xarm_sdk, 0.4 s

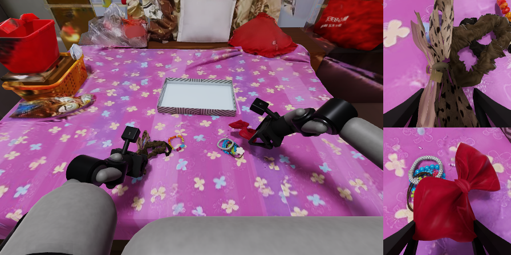R 481 -150 73, 32 50 -81, 83 -55 -1, 54. L 429 245 14, 63 -17 -76, -28 -96 -1, 54. Base. Camera 63 59 556, 69 1 -72, 0 -100 -1
right.set_servo_cartesian([481.1, -150.4, 73.3, -179.0, -36.0, 55.7])
right.set_gripper_position(507)
left.set_servo_cartesian([429.2, 244.6, 13.6, -179.0, -40.9, -16.6])
left.set_gripper_position(513)
base.move(0.0, 0.0, 0.0)

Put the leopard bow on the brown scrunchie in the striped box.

right.set_servo_cartesian([481.1, -150.4, 73.3, -179.1, -36.0, 55.8])
right.set_gripper_position(460)
left.set_servo_cartesian([428.7, 242.5, 13.1, -179.2, -40.9, -16.6])
left.set_gripper_position(370)
base.move(-0.1, 0.0, 0.0)
